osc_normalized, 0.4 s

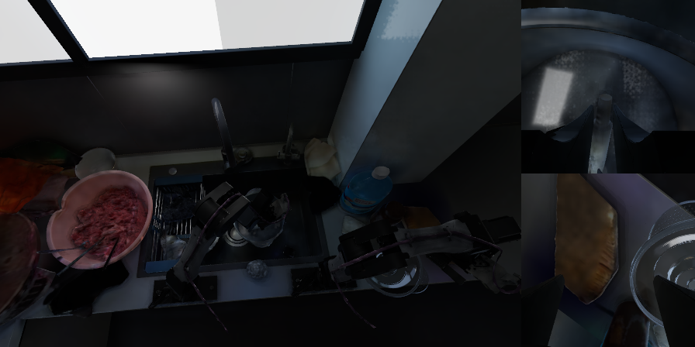R 30 -576 153, -17 -42 -89, -52 80 -28, 87. L 263 -75 -146, 19 -54 -82, -94 -33 -1, 18. Camera -99 -26 977, 47 -2 -88, -8 -100 -2

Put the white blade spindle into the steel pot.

[0.000, 0.000, 0.000, 0.000, 0.000, 0.000, -1.00, -0.002, 0.002, -0.003, 0.000, 0.000, 0.000, 1.00]
